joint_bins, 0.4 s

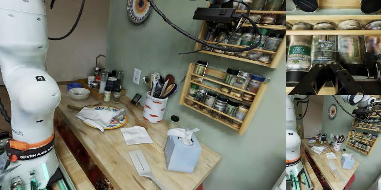R joints 2 -3 -25 -96 25 136 -35, 669 -234 567, 74 1 -67, -1 100 1, 48. Camera -81 -524 514, 69 63 -37, 71 -68 17

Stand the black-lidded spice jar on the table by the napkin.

139 111 126 92 184 180 72 24
